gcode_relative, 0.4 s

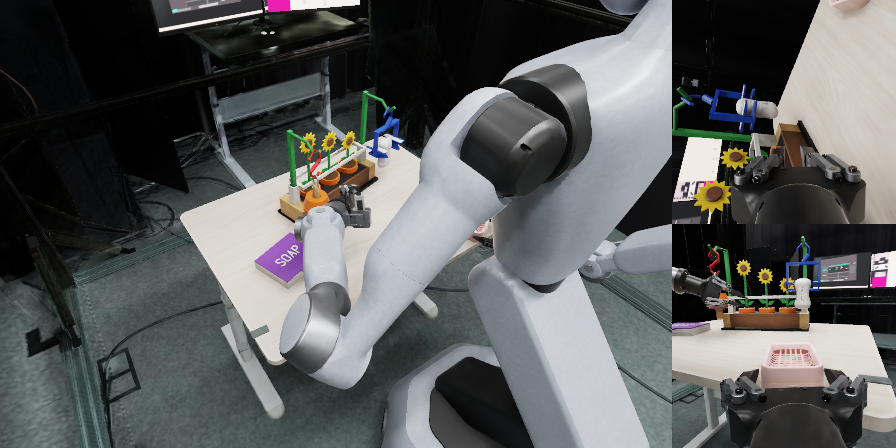R 242 -198 20, 92 38 -12, 39 -92 1, 88. L 486 49 106, 57 -75 -34, -35 15 -92, 21. Camera -252 611 825, 62 -41 -67, -56 -83 -1

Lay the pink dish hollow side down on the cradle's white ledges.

T1 G91 G1 X9.7 Y3.3 Z-1.7 A0.0 B0.0 C0.0 S89.8
T2 G91 G1 X0.0 Y0.0 Z0.0 A0.0 B0.0 C0.0 S22.2
